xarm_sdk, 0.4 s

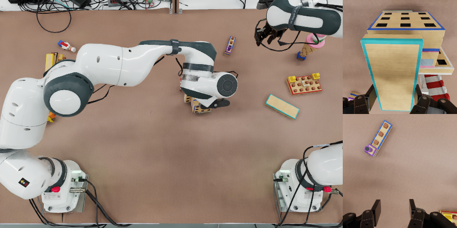R 577 -397 205, 0 1 -100, 22 -98 -1, 50. L 400 -121 136, 48 6 -87, -14 99 -1, 64. Camera -89 23 1038, 35 1 -94, 0 -100 -1
right.set_servo_cartesian([576.5, -396.8, 204.8, -179.6, 0.0, 12.6])
right.set_gripper_position(478)
left.set_servo_cartesian([399.7, -121.2, 136.1, -179.7, 29.2, -171.8])
left.set_gripper_position(604)

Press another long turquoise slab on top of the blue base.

right.set_servo_cartesian([576.7, -396.7, 204.7, -179.5, 0.1, 12.6])
right.set_gripper_position(472)
left.set_servo_cartesian([400.0, -123.0, 117.4, -179.7, 29.5, -171.5])
left.set_gripper_position(218)
